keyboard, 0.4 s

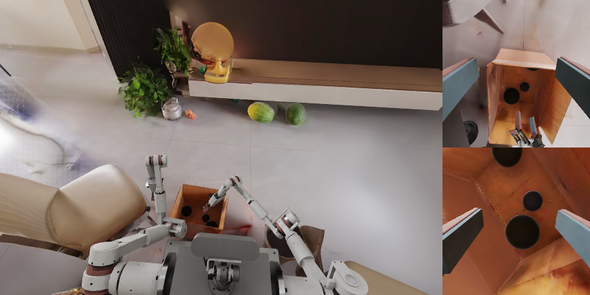R -49 1269 603, -37 93 -3, 69 30 66, 77. L -327 1066 586, -3 100 0, 5 0 100, 78. Camera 1478, 2 74 67, 100 -3 0

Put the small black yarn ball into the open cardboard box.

R> d50 r75 w12 i2 q5 j2
